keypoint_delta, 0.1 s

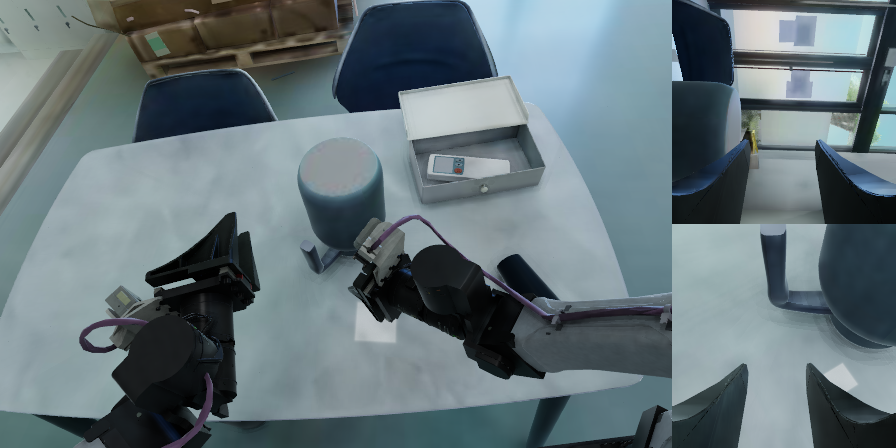R -46 588 285, -76 30 57, 60 -2 80, 37. L -191 417 278, -19 0 98, -4 -100 -1, 42. Camera 702, -12 82 55, 99 14 0

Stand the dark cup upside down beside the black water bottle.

R523466509508522501520529503 L500500500500505500500496500
